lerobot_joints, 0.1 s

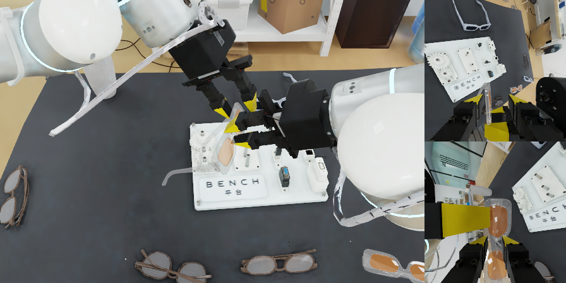R joints 41 -34 -4 125 31 90 21, 516 -9 232, 30 80 -53, -18 -49 -85, 23. L joints -4 -42 -12 92 20 28 -12, 559 -19 249, -16 -53 -83, -28 -79 55, 44. Camera 110 35 685, 65 -1 -76, -1 -100 0
{"right_j1.pos": 40.7, "right_j2.pos": -34.3, "right_j3.pos": -3.9, "right_j4.pos": 124.9, "right_j5.pos": 31.1, "right_j6.pos": 89.8, "right_j7.pos": 21.1, "right_grip.pos": 27, "left_j1.pos": -4.3, "left_j2.pos": -42.2, "left_j3.pos": -12.3, "left_j4.pos": 92.3, "left_j5.pos": 20.0, "left_j6.pos": 28.1, "left_j7.pos": -12.2, "left_grip.pos": 52}

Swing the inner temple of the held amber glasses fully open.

{"right_j1.pos": 40.7, "right_j2.pos": -34.3, "right_j3.pos": -3.9, "right_j4.pos": 124.9, "right_j5.pos": 31.1, "right_j6.pos": 89.8, "right_j7.pos": 21.1, "right_grip.pos": 0, "left_j1.pos": -3.6, "left_j2.pos": -43.3, "left_j3.pos": -11.7, "left_j4.pos": 90.4, "left_j5.pos": 20.1, "left_j6.pos": 27.2, "left_j7.pos": -11.3, "left_grip.pos": 52}
